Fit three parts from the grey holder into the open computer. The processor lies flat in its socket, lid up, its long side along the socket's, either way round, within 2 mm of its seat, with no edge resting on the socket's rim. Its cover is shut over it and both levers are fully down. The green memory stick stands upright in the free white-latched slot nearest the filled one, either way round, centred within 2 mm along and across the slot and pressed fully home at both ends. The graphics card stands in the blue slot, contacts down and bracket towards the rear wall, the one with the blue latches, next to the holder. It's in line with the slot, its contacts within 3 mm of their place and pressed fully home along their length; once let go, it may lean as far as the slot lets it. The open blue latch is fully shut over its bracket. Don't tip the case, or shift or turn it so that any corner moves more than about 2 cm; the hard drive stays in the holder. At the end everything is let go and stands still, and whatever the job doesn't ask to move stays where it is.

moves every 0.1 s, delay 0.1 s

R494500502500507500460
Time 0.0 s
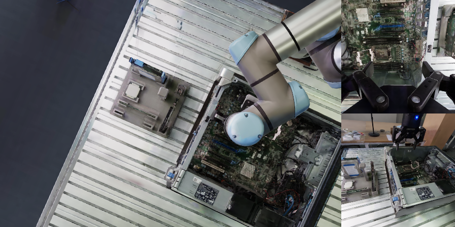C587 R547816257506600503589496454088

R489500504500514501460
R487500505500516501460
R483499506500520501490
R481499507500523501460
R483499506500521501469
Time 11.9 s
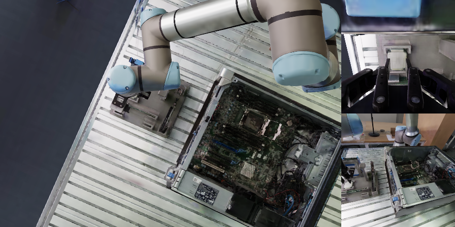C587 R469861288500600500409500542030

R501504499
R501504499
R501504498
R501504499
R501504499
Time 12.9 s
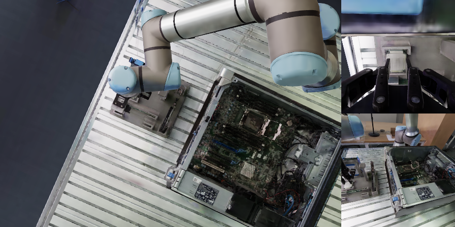C587 R470863288500600500409500542030

hold
R500501499
R500502500
hold
hold
hold
hold
hold
R500501500
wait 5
R500501500
R500502500
hold
hold
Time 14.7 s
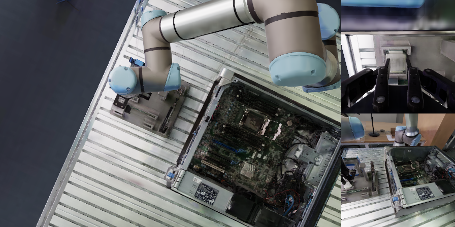C587 R470864288500600500409500542030

hold
hold
hold
hold
R500501500
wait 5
R500501500
R500502500
hold
hold
hold
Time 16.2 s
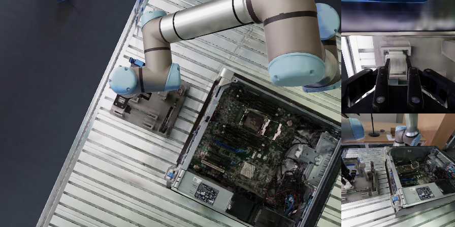C587 R470865288500600500409500542030

hold
hold
hold
R500501500
hold
hold
hold
hold
hold
R500501500
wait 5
R500501500
R500502500
hold
hold
hold
hold
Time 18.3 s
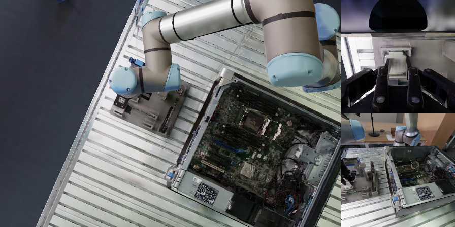C587 R470867288500600500409500542030

hold
R500501500
hold
hold
hold
hold
hold
R500501500
R500502500
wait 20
R501500500
hold
hold
hold
hold
R501500500499499500536
R501500500499499500536
R501500500500499500536
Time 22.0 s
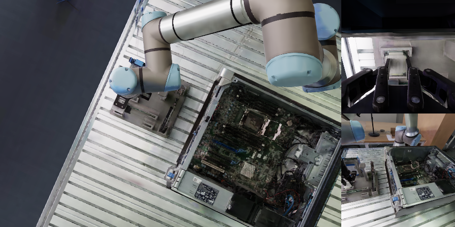C587 R469867288500600500409500542030

R501500500500500500536
R500499500500500500524
R500499500500500500509
hold
hold
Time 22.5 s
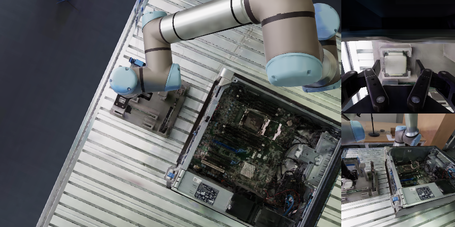C587 R470867288500600500409500542066

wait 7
R500501501
R500502501
R500502501
R499503501
R500504501
R500505501
R501505501
R501504501
R501503501
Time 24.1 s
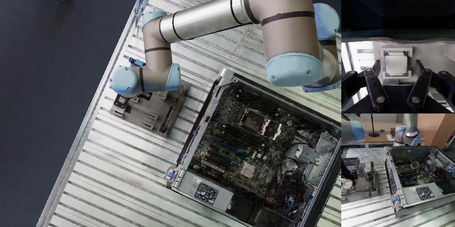C587 R469867288500600500409500542066

R501503501
R501503501
R501503501
R501502500
hold
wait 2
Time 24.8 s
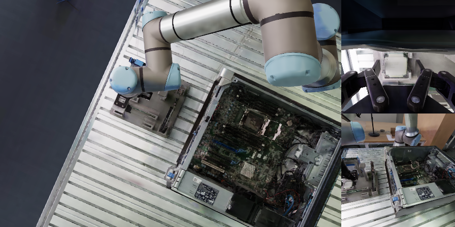C587 R470868288500600500409500542066

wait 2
R500499500500500500460
R500499500500500500460
R500499500500500500460
hold
R500499500500500500472
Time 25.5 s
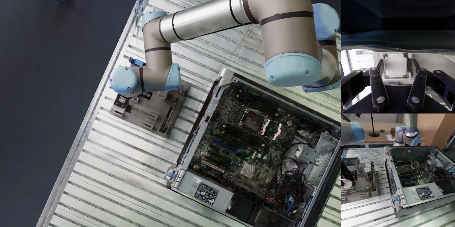C587 R470868288500600500409500542042

R500499500500500500485
R500499500500500500485
R500500500500500500485
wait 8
R499497500
R500495500
R500492500
R500491500
R500486500
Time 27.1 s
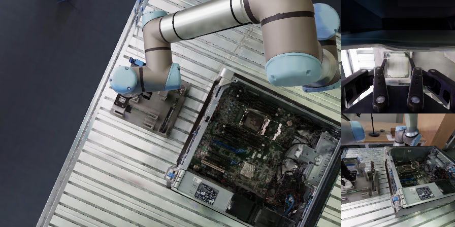C587 R470867288500600500409500542041

R500483500
R500479500
R500477500
R500475500
R500475500
